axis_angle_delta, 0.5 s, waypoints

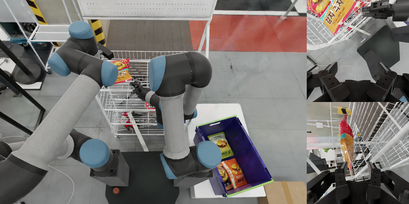R 417 113 103, 64 66 -40, -29 -27 -92, 46. L 321 251 303, -2 0 -100, -66 -75 1, 85. Camera -198 6 1024, 49 -1 -87, 1 -100 2

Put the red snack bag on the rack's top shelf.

right position: -0.3 -0.2 0.4; rotation: 0.50 -0.86 0.05 0.3; gripper: 4.7
left position: 0.0 0.0 0.0
